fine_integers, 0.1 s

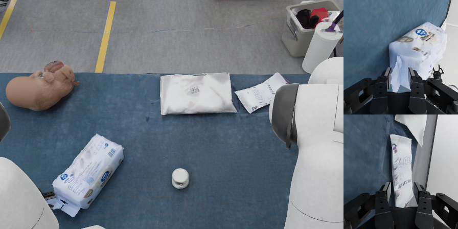R 618 -359 68, 77 40 -49, 44 21 87, 41. L 238 400 62, 48 -71 -51, 53 -22 82, 30. Camera -107 14 1068, 56 2 -83, 4 -100 0
61777,-35904,6834,12289,19961,11749,4071,23775,39954,6191,18884,9309,1663,2983

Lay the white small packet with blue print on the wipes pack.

62635,-36168,6187,12151,19841,12062,4106,23781,39969,6194,18890,9304,1685,2974
